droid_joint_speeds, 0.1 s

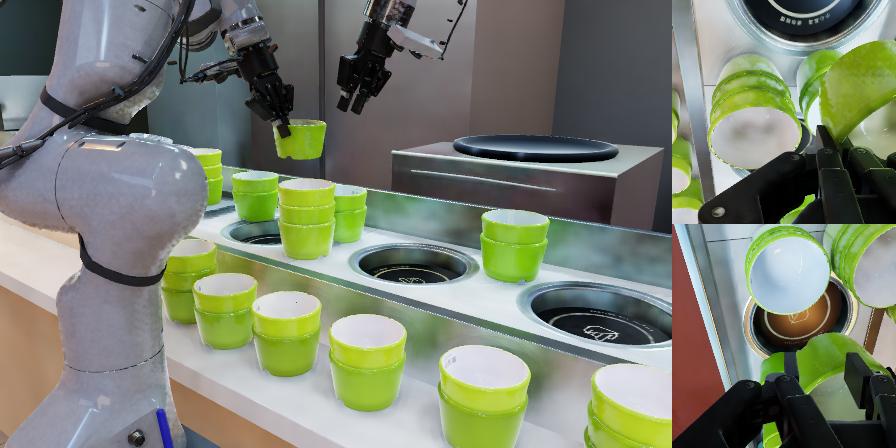R joints 17 18 -19 -79 26 87 -88, 612 -235 274, -15 35 -92, -98 6 18, 40. L joints -20 14 -25 -99 -2 133 44, 517 -143 228, 19 -33 -93, 98 9 17, 6. Camera -308 -920 345, 76 60 -27, 62 -79 0

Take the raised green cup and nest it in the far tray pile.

[-0.10, -0.13, -0.09, -0.31, 0.01, 0.24, 0.07, 0.55, 0.09, -0.22, 0.09, -0.27, -0.04, 0.09, -0.12, 1.00]
